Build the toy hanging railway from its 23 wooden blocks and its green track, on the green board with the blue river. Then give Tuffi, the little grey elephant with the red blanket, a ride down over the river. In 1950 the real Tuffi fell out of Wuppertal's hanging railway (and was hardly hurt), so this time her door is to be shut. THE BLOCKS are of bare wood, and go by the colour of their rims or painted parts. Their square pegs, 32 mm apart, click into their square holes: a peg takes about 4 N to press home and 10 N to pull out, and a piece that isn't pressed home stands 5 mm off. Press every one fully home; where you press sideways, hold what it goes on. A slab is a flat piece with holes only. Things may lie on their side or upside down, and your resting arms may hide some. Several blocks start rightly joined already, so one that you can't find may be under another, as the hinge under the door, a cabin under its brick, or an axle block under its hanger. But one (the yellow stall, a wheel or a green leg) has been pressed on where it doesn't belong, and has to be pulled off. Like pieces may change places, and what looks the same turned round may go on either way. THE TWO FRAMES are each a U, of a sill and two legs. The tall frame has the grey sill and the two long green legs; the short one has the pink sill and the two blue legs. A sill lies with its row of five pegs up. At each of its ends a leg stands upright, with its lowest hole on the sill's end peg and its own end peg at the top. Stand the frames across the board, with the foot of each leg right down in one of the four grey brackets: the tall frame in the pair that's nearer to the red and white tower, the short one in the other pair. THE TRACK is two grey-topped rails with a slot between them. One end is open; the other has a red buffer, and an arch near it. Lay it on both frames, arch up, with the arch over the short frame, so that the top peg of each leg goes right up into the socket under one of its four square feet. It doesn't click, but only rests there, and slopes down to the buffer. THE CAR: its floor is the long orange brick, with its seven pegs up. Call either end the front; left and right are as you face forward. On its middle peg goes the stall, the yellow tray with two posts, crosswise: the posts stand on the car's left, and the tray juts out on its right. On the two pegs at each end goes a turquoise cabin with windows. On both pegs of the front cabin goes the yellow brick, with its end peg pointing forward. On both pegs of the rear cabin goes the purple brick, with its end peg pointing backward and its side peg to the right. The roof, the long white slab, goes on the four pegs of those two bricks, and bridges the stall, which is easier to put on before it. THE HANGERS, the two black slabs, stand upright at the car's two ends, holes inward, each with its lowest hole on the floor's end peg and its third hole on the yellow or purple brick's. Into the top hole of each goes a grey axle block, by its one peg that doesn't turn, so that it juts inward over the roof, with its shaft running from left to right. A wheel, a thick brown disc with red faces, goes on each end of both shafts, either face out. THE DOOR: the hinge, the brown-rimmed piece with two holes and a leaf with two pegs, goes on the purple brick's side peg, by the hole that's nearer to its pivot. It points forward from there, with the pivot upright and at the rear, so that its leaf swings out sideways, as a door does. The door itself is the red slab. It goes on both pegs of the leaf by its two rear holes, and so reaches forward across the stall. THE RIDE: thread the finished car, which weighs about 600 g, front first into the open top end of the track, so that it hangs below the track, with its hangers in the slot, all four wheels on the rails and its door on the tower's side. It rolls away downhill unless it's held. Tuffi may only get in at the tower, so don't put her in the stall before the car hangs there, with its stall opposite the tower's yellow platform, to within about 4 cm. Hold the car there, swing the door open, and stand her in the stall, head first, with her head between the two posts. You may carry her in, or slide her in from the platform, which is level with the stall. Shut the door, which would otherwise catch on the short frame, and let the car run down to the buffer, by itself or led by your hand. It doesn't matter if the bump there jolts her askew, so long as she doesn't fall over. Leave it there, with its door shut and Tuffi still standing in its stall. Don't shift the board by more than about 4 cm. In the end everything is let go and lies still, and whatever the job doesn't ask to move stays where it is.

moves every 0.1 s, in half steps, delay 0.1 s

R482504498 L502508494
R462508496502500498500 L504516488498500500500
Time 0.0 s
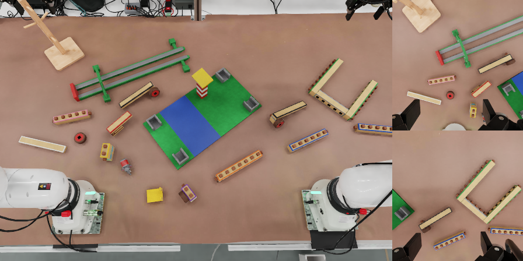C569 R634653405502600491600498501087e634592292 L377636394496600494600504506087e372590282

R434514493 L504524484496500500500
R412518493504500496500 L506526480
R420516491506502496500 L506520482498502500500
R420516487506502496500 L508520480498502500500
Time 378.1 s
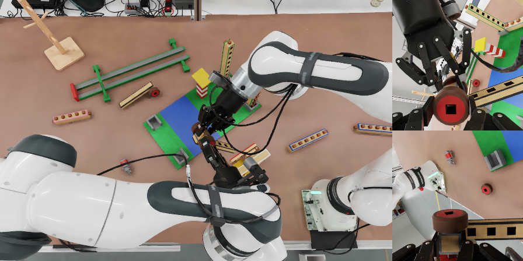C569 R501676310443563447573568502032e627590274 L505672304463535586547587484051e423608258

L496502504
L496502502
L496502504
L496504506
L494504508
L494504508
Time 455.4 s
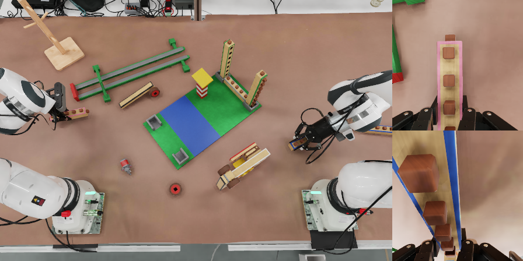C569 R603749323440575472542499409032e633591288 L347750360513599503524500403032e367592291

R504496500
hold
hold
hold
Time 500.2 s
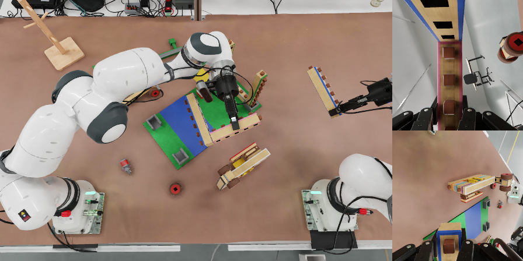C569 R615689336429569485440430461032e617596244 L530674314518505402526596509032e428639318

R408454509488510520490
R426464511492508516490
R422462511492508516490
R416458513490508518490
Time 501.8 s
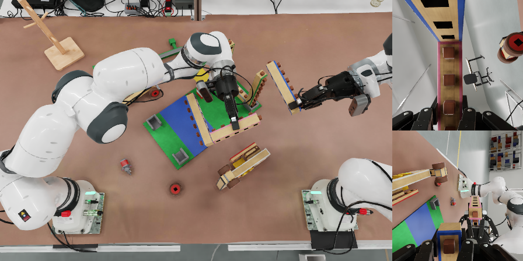C569 R571670331413541472461409488032e618597240 L530675314518505402526596509032e428639318

R416470527486500522490
R434476527488500518490
R442484527492502516490
R446490527494504514490
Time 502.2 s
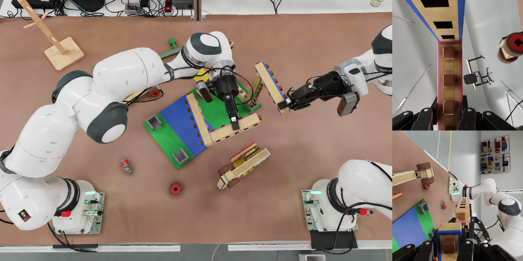C569 R562667329412534468467406492032e619597241 L530675314518505402526596509032e428639318

R448492527496504512490
R450496527496504510490
R460498530498506508490
R464500534498508508490e494492528
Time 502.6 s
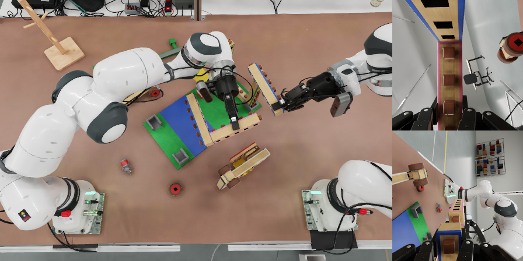C569 R557666328411531465469405494032e619596242 L530675314518505402526596509032e428639318

R466502534500508506490e494492526
R466504534500508506490
R468506534500508506490
R470504534500510506490
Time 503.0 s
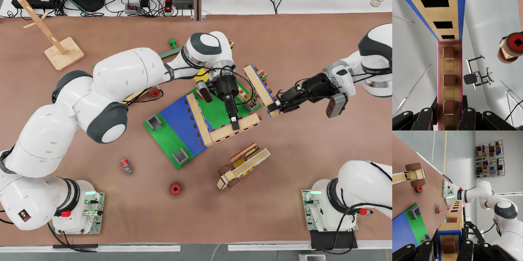C569 R554666327412531464469405494032e619596242 L530675314518505402526596509032e428639318

R474504534500510506490
R478502534500510506490
R482502534500510506490
R482500536500510508490
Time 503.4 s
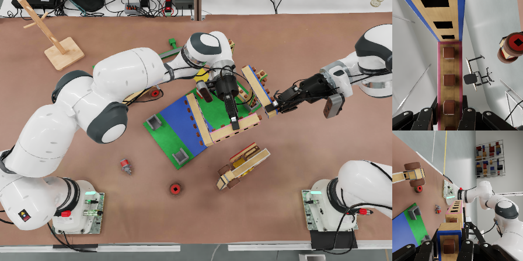C569 R552667327412531464469405494032e618596242 L530674314518505402526596509032e428639318

R484500536500510508490
R484500534500510508490
R488502528500506506490
R492504520
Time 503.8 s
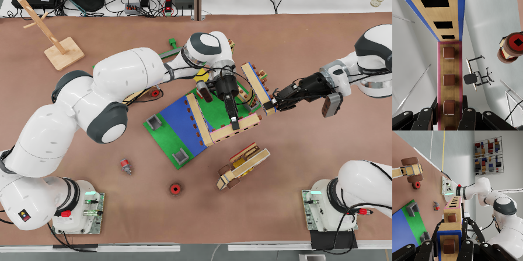C569 R551667329410529467471405495032e618596243 L530674314518505402526596509032e428639318

R496502512
R498500508
R498496504
R500494502
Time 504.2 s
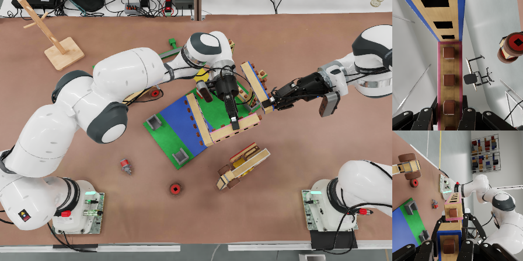C569 R550668331409527468472404497032e619595245 L530674314518505402526596509032e428639318

R500494502
hold
hold
R502502496
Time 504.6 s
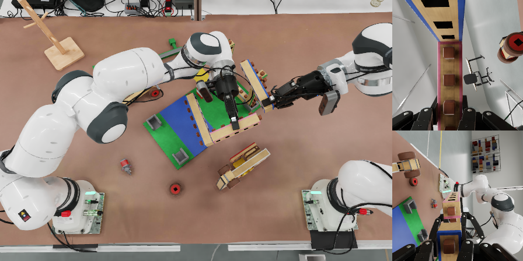C569 R550667331409527468473404496032e619595246 L530674314518505402526596509032e428639318

R502502496
R502502496
R504502496
R504502498
R504502488
R504502478502500498490
R504502470504500498490
R504502464
R504502462
R504500460506500498490
R502498458506500498490
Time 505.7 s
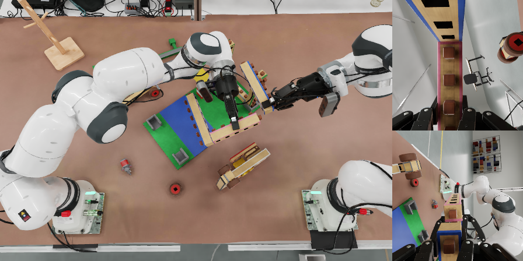C569 R550667330410528468472404495032e618596244 L530674314518505402526596509032e428639318

R502496458506500498490
R502496464
R502494470
R500494474
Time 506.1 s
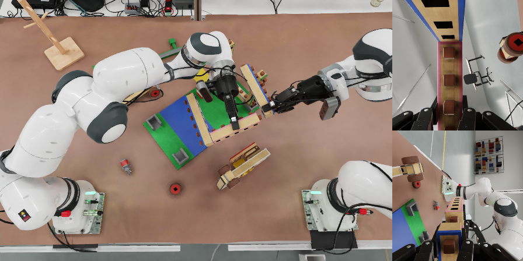C569 R550668327410530468471405492032e618597241 L530674314518505402526596509032e428639318

R498494478
R496494478
R496494480
R496496480
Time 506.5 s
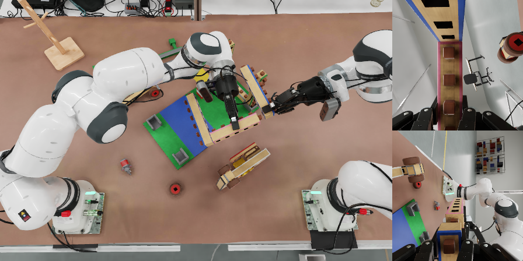C569 R550668326410530468471405492032e618598239 L530674314518505402526596509032e428639318

R496494482e490520464
R496494482e490520464
R496494482
R498494484
R502494488
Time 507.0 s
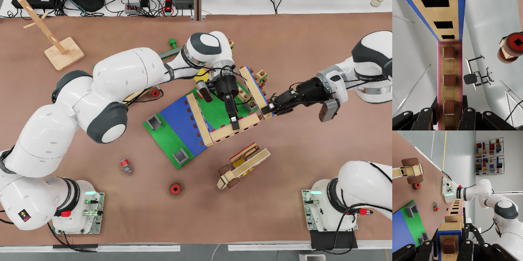C569 R549668325410530467471404492032e618598239 L530674314518505402526596509032e428639318

R502496490
R502496496
hold
hold
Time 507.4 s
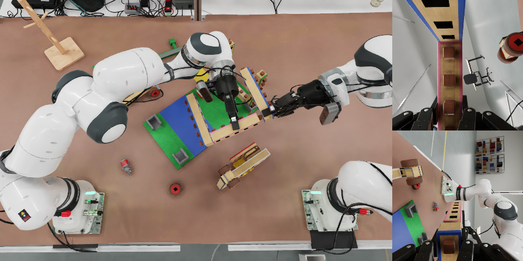C569 R549667323410530469471405491032e617600235 L530674314518505402526596509032e428639318

R500500504
R500500504
hold
hold
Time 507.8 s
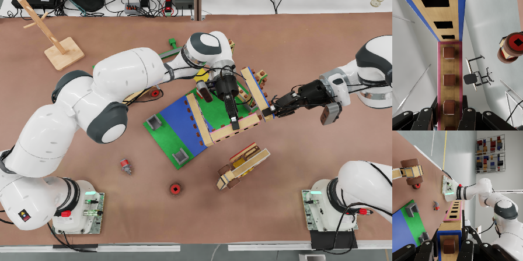C569 R550667324410530469471405492032e616601234 L530674314518505402526596509032e428639318

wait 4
R496500504498500504490
R496500504498498506490
R494502504
R496502502
R496502502
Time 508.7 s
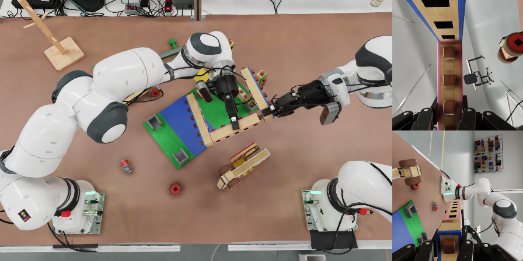C569 R549667324409529469472404493032e616600235 L530674314518505402526596509032e428639318

R494500502
R494500500
R494500500
R494500500
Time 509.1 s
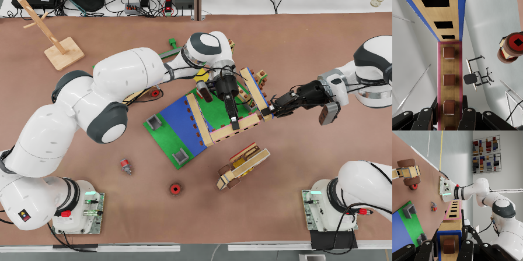C569 R549668324409527468473404494032e617599236 L530674314518505402526596509032e428639318

R494500500
R494500500
R494500500
R492502498
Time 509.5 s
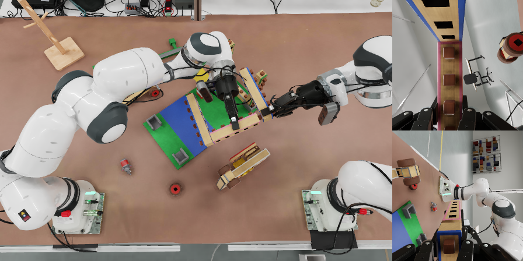C569 R549668324409527468473404494032e616599236 L530675314518505402526596509032e428639318

R490502498
R488502498
R488504496
R490502498
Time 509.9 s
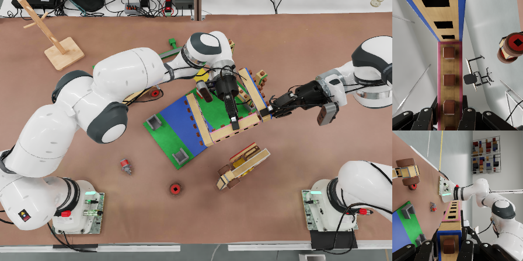C569 R548668323409527468474404494032e616599236 L530675314518505402526596509032e428639318

R494502500
R494502500
R494502500
R494502500
R494502500
R494502500
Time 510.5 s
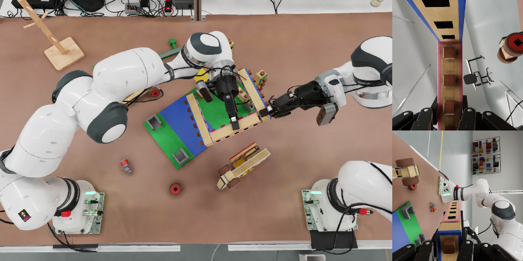C569 R547668323409527468474404493032e616600236 L530675314518505402526596509032e428640318

R496502500
hold
hold
hold
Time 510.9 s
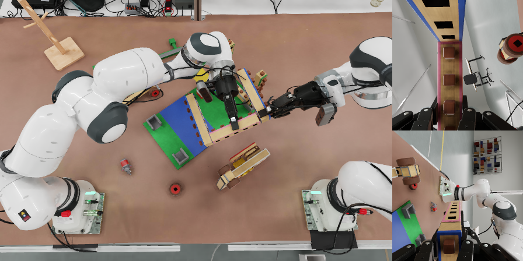C569 R547668323409528468473404492032e617600236 L529675314517505402526596509032e428640318

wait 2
L502498500500496500490
L504498500498494500490
R498500500 L504498500498492500490
R496500498 L504498500498490500490
R492500496 L506496500496488500490
R490500494 L510492500496486500490
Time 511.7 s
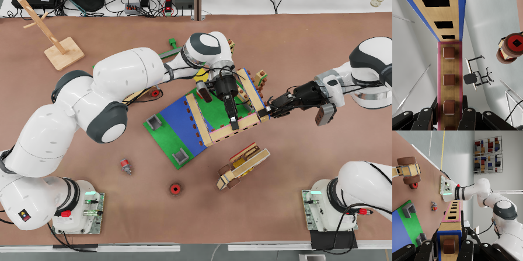C569 R547669323409528468473404492032e617599236 L529675314518505402526596509032e428639318

R486502492 L516490502496488500490
R482502490 L520490504496490500490
R480504488 L524490506498492500490
R478508488 L526490506498494500490
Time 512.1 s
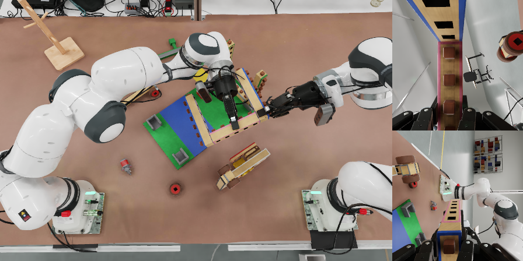C569 R546668324409528469473404491032e617599236 L530675314520504402527596510032e427638317

R476508486 L530490508498494500490
R472508482 L534488508498494500490
R474508484 L534490506498494500490
R474508484498498496490 L536490504498494500490
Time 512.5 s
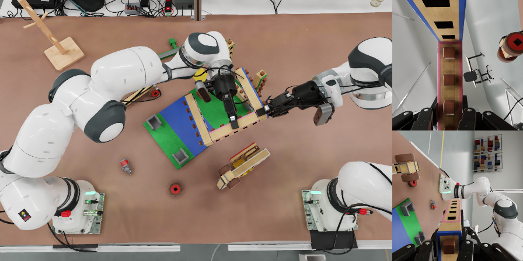C569 R545668324409528470473404491032e617600236 L529675315520504402527596509032e427638318

R476510482 L536490504498494500490
R478512480498500496490 L536490504498492500490
R478512480 L538490502498492500490
R478510478498500498490 L538490502498492500490
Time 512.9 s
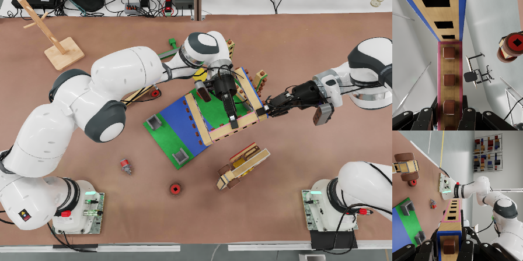C569 R545668324409528470473404491032e617600236 L529675315520504402527596509032e427638318

R478510476496498500490 L538488502498492500490
R478508478 L538488502498492500490
R486506480 L532490500498492500490
R492504482 L526492498500492500490
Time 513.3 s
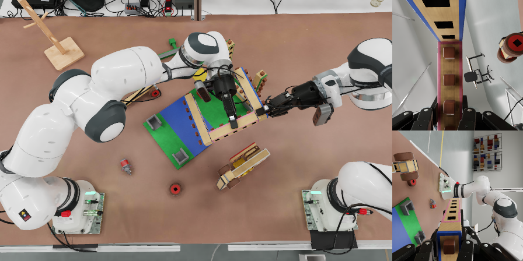C569 R545668324409528470474404492032e617600236 L529675315520504402527596509032e427638318

R498502484 L520494496498492500490
R502502486 L516496494498492500490
R508500488 L510498492498492500490
R510498488 L508498492498492500490
R512498490 L506498490500492500490
R516496490496496498490 L502500490500494500490
R516496490 L502500490500494500490
R516496490 L502500490
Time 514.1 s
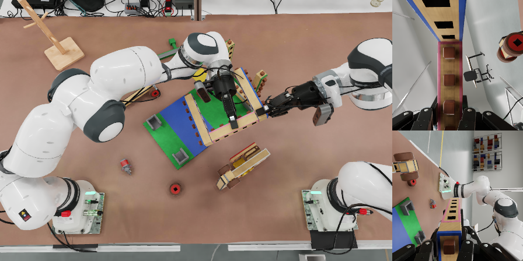C569 R545668324409528470474404492032e617600236 L529675315521504402526596509032e427637318

R514498490 L502500490
R514498490 L502500492
R514498492 L500500492
R512498494 L498500494
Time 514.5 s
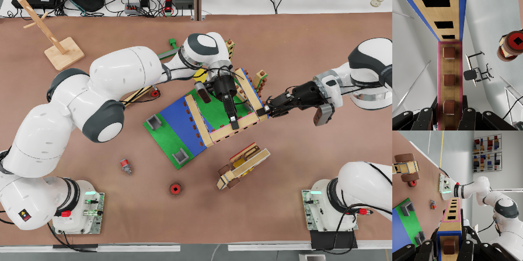C569 R546668324409528470474404492032e618599236 L530675314522504402527596509032e427636317

R508498496 L494500498
R506498500 L492500502
R504500502 L490502506
R504502502 L490504506
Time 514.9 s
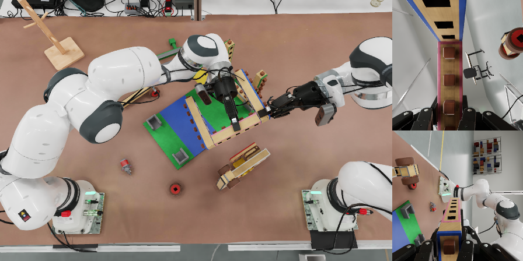C569 R546668323409527468474404492032e617599236 L530674313523503403526596510032e426634316

R504504502 L488506506
R504504500 L488506504
R504504500 L488506502
R504504500 L488504502
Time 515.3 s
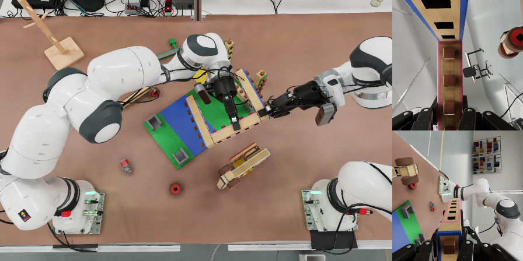C569 R546668323409527468473404493032e617599236 L530674314524504403527596510032e426634316

R504504500 L490504500
R504504500 L490504500
R504504500 L490504500
R504504500 L494502500
R504502500 L500500500500500500490
R504504500
R504504500
hold
L496500500
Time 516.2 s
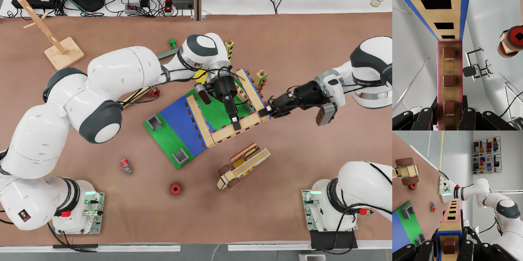C569 R547668323409528468473404493032e617599236 L531674314525504403527596510032e426634316

R500502500502500500519 L496500500
R500502500502500500519 L496500500
R500502500502500500519 L496500500
R500502502502500500512 L496498498
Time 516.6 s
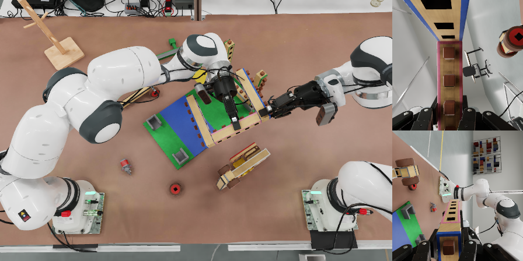C569 R547668323409527468473404493045e617599236 L530675314525504403526596511032e426634316

R496502500 L500492494
R494502498 L504490490
R494502498 L506490492
R494502498 L506492494
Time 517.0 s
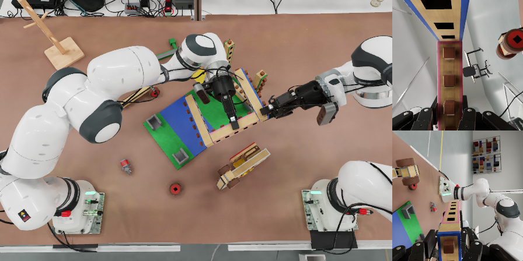C569 R548668323409527468473404494051e617599236 L530675314525504403527596511032e426634316

R494502498 L504496498
R494502498
R496502500 L502502504
R496502502 L502502504
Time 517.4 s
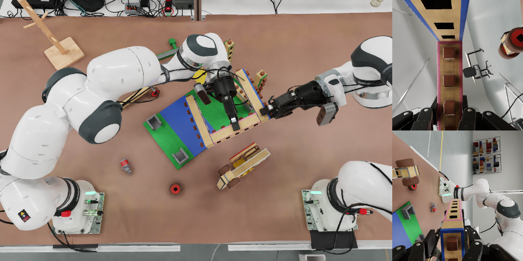C569 R547668323409527468473404493051e617599236 L530674313524504403527596510032e426633316

R498502504 L502502504
R498502504 L502502504
R498502504 L502502504
L502502504
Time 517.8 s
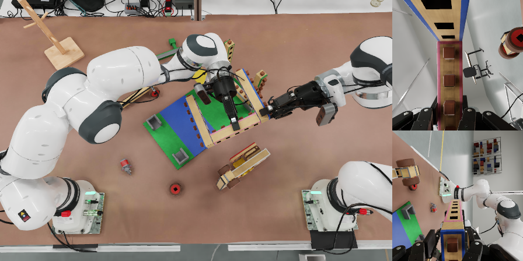C569 R547668323410528468473404492051e617599236 L530674313524504403527596510032e426633316

L502504504
L504504502
L504504500
L504504500
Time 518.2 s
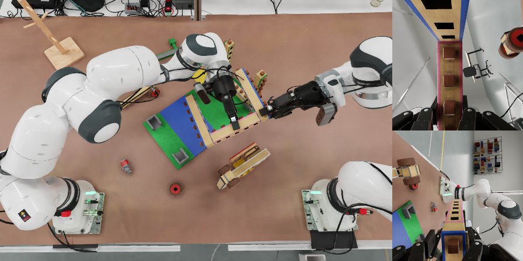C569 R547668323410528468473404492051e617599236 L530674314524503403527596510032e426633316

hold
hold
hold
hold
hold
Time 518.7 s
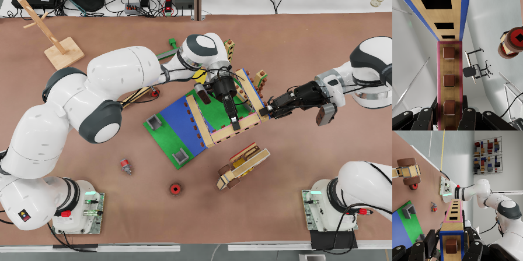C569 R547668323410528468473404492051e617599236 L530674314524504403527596510032e426634316

hold
hold
hold
hold
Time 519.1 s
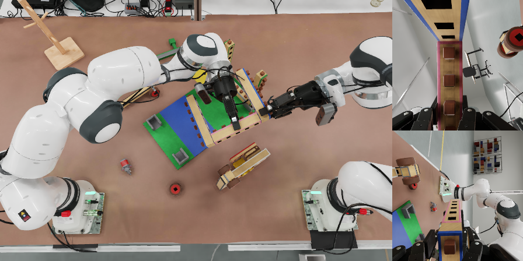C569 R547668323409528468473404492051e617599236 L531674314524504403527596510032e426634316

R512498504
R524494508
R544488514
R562482521
R582476529
R594468533
R574474525
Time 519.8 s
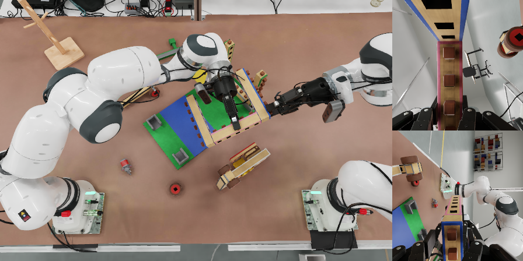C569 R553666327409529471473404492051e617599237 L531674314524504403527596510032e426634316

R562480533502494498500
R552488537510494492500
R542496538516494488500 L490502502504502504490
R536502542522494484500 L482506504506506508490
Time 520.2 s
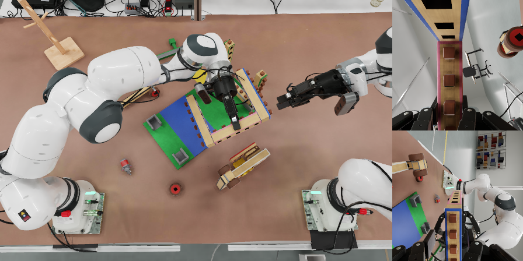C569 R560663332409531473471405488051e617598240 L531674314524504403526596511032e426634316

R530510542526496482500 L470508508512508512490
R524516540528498480500 L462510514518510516490
R520522538528498478500 L452512518524514520490
R518524534530498476500 L446514519528516524490
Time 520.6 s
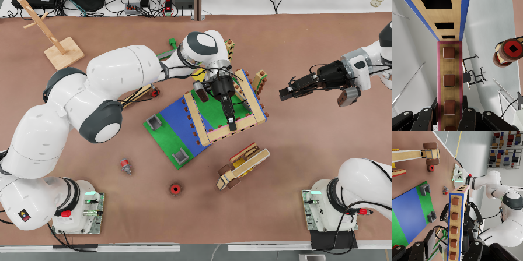C569 R562663339411540478466409475051e616598240 L527677314519510402521597515032e426634316

R518524532530498476500 L444514517532518524490
R520522530532500476500 L446516515534518524490
R520520526532500474500 L448518513536518524490
R522520526532502474500 L450518511536520522490
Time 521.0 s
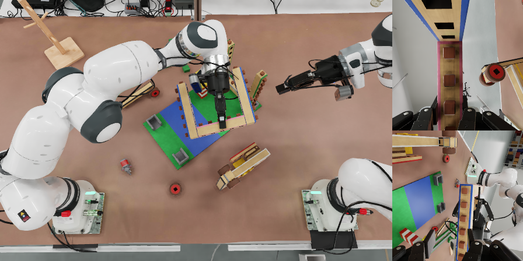C569 R562666345414549485459417463051e615598240 L518680318508527404511596527032e426634316

R522518520530502476500 L450520511536520520490
R522516518526502478500 L450522511536522520490
R522514514522502480500 L450522511536522518490
R522514512518502482500 L452522512536522516490
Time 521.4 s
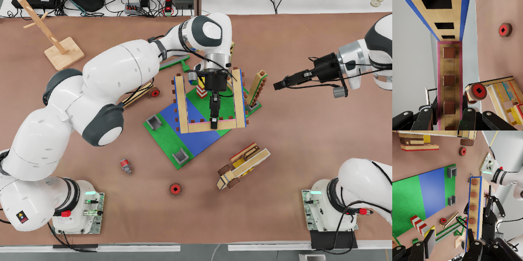C569 R562667349418557493453426452051e613600236 L511685320494543410504590543032e428633314

R524514508516502484500 L452522512536524512490
R524512506512502486500 L450522511536526506490
R524512504510502488500 L446524511536528500490
R524512504510502488500 L444524511536528494490
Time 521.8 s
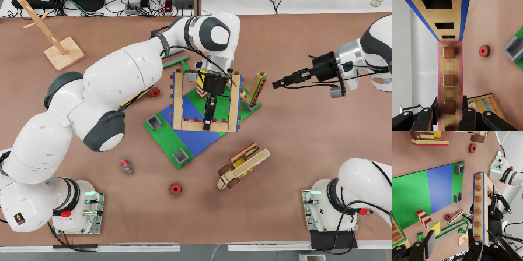C569 R562668352421561497450432447051e612602234 L505690322480558421502581559032e430632310

R522512502508502490500 L444526509534528490490
R522510498506502492500 L440526505532528488490
R522510496504502492500 L434526501532528488490
R522508496504502494500 L430526499532528486490
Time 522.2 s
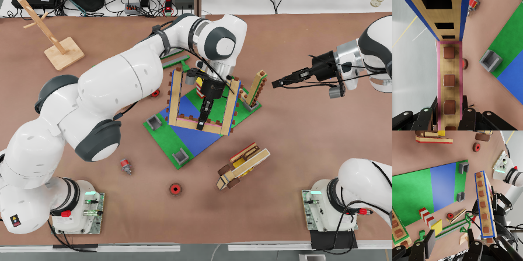C569 R562668353421562499449434445051e611602234 L499696325471573438513568573032e429625302

R522510496502502494500 L426528497530528484490
R520510494502502494500 L424528495528528484490
R516508492 L420530495528530484490
R510504490 L420532497528530482490
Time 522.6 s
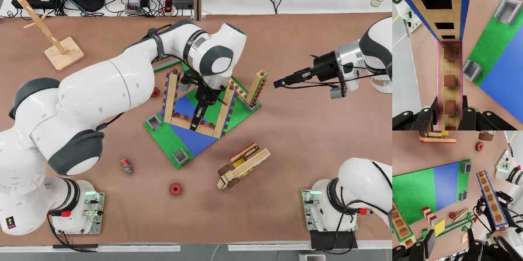C569 R564669353422563501447436445051e610603233 L494701327468584456525552581032e424614293

R504500492 L420532495528532480490
R500498494 L420534495528532480490
R498498496 L418534493526532480490
L418534493526532478490
